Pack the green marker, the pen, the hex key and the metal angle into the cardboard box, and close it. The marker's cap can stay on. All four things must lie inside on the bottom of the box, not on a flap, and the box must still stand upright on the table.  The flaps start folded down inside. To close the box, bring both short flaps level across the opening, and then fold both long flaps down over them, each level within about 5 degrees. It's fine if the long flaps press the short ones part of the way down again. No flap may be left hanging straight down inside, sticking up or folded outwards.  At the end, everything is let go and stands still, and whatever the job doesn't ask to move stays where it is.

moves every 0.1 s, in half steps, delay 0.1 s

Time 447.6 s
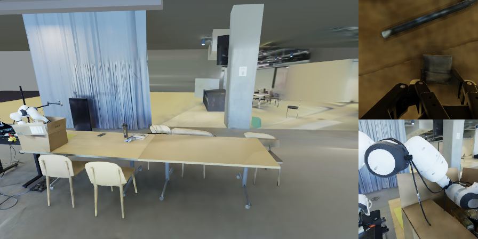C516 R002773856483599503539504592037e000645893

R512514493495504496490
R510508494496504498490
R507504493496504498490
R506502494496504498490
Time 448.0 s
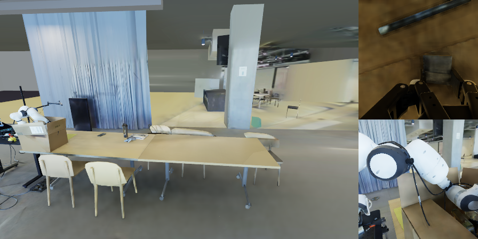C516 R003774856484599503539504592037e000647893

R504502495
R504502495
R502502496
hold
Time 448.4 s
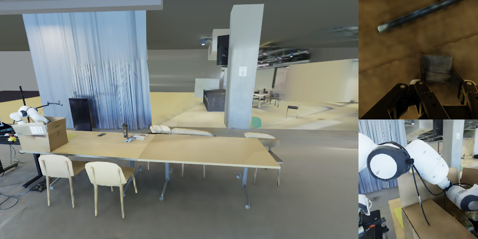C516 R004774856485599502541505591037e000647893

hold
hold
hold
hold
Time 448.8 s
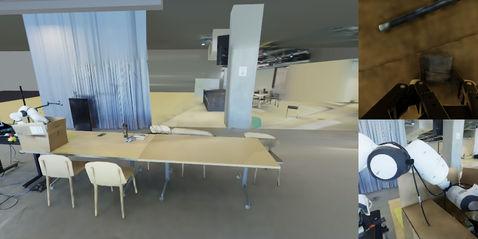C516 R004775855485599501541505591037e000648893

hold
R499500503500500500516
R499500503500500500516
R499500503500500500516
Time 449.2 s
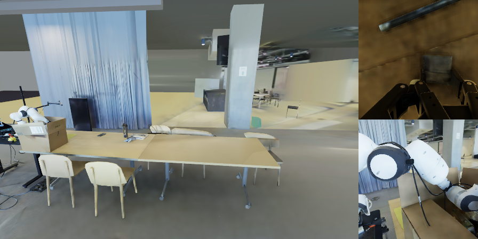C516 R004775855485599501541506591042e000648893

R499500503500500500511
hold
hold
hold
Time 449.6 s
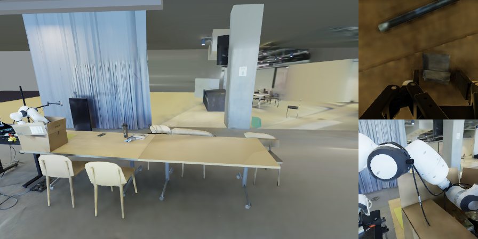C516 R004774855485599501541506591053e000646893

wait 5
R498460501
R498420501
R492364503500500500493
R482318504501500502493
R469290507502498503487
R462280512504498502493
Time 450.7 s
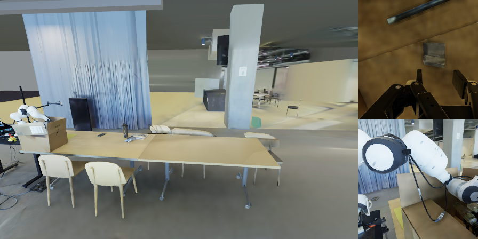C516 R007756854487599498541507591045e000637895

R467284516503494493487
R477292519503490486493
R493302523503484475486
R507308526502478466493
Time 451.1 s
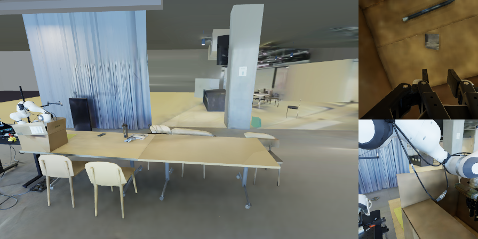C516 R009725853494600495539507592030e000620899

R524312527500474455487
R536316524496470448493
R543318523496468444486
R544320522493468440490
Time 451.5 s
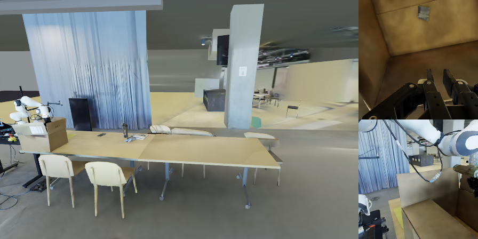C516 R018696856520598493529501596017e000608904

R550326520492468441486
R553330517491468444493
R577362511492472453490
R598392502493476462500
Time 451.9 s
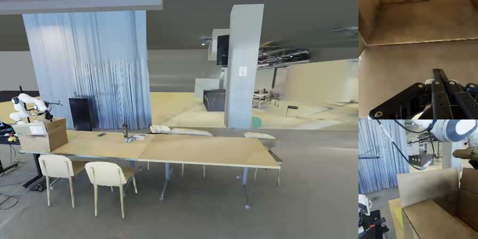C516 R029670858549587493515500599003e000602906

R623440494496484474500
R646474484499488484500
R646520477501492490500
R636556472502494496500
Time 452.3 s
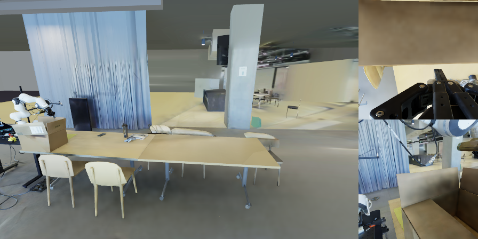C516 R044663860558581494509501600000e000606904

R591586472
R554598473
R502576480
R465548486
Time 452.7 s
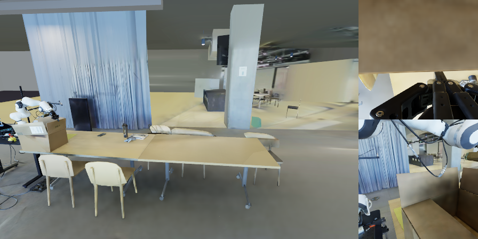C516 R053678858558581496509499600000e000615900

R421514495498498508500
R375512500500498523500
R336522506502496541500
R310534510504496552500
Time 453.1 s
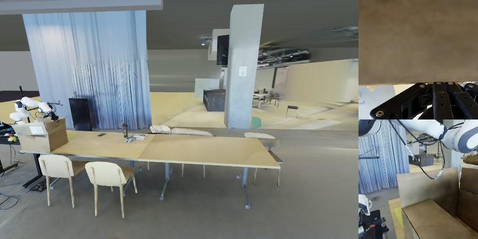C516 R046678858555583495509500600000e000612901

R303558510506498558500
R308574509504498559500
R330592507503498557500
R349604507503498554500
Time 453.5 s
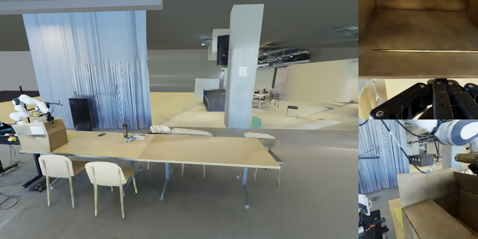C516 R022687860530595498508500600000e000605904

R380604504504500547500
R405596503503500543500
R433582502503500536500
R455572500503500531500
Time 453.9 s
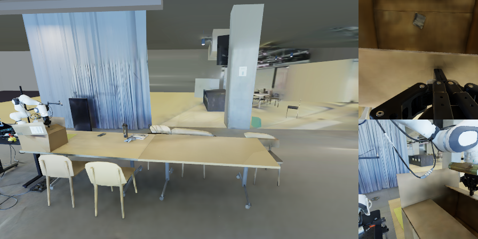C516 R006703861509600499508500600000e000605904

R474556500501500521500
R486538497501500513500
R495526496500500507500
R496518493
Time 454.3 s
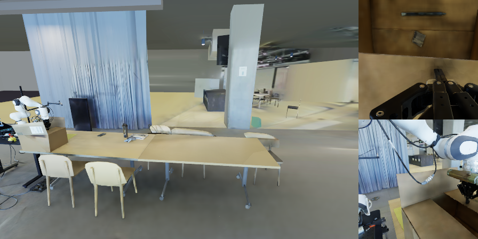C516 R003711862501600500507500600000e000607902

R499510494
R500504493
R501500494
R501498494
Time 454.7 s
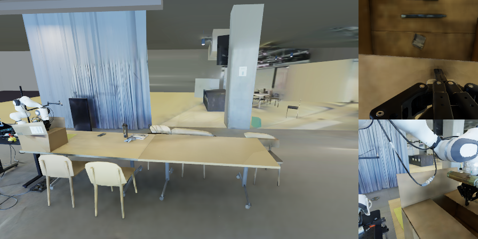C516 R002713861501600500507500600000e000608902

R501498494
R501498494
R502498496
R502498496
R503496498
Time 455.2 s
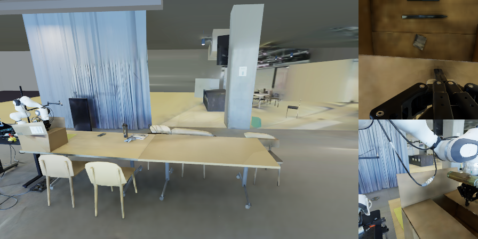C516 R002713861500600499508501600000e000608902

R503496498
R503498498
hold
hold
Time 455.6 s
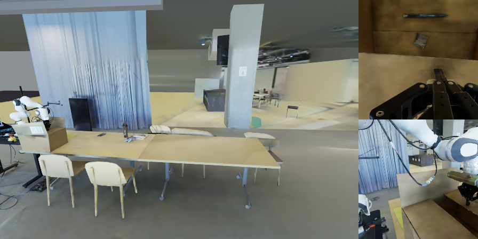C516 R003712860501600499508501600000e000608902

hold
hold
hold
hold
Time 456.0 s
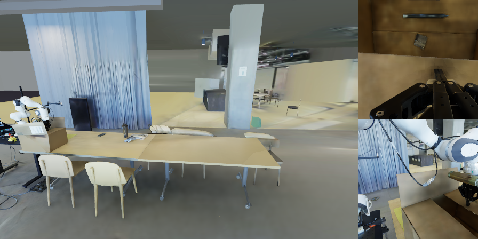C516 R003713860500600499508501600000e000608902

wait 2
R491452534501500497500
R482404566501500494500
R470358595501500494500
R458328614502502492500
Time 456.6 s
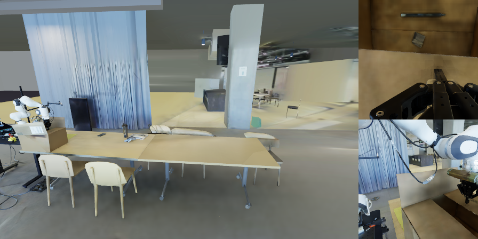C516 R004705865501600500506500600000e000605905

R444322622500502493500
R436330620499504491500
R434344621500504493500
R436358620500504493500
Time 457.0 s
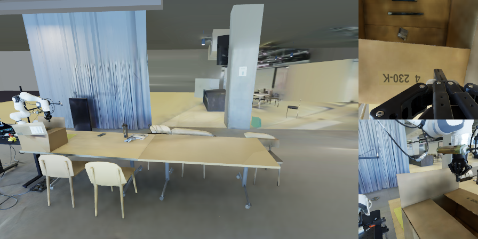C516 R000677882506600500505500600000e000596916

R445392631499504494500
R454422642500506496500
R467470651501506497500
R477502651
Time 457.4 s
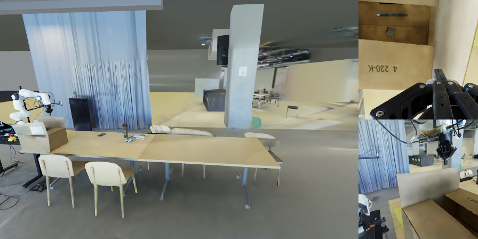C516 R000660902508600499505500600000e000591925

R482544629
R487570607
R489594559
R491608520500506496500
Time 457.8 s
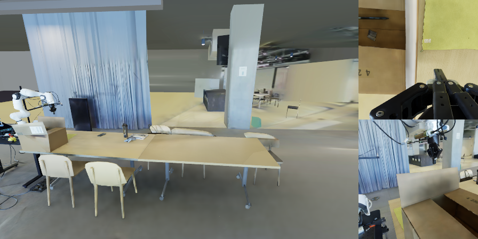C516 R000666921507600500505500600000e000590929

R489594474500506496500
R489578445500504496500
R489542415
R488516394
